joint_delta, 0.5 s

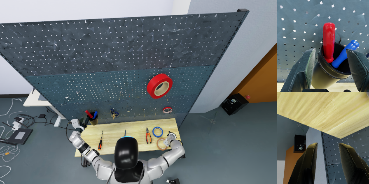R joints -68 -72 107 18 -27 13 19, 302 -354 106, 48 -33 -81, 69 71 12, 30. L joints -48 44 50 15 -3 53 -54, 369 370 322, 98 -10 -19, -5 -96 26, 44. Camera -91 -58 1198, 63 0 -77, -1 -100 -1

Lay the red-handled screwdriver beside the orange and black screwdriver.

R500500500500500500500501 L479473508545497436519501
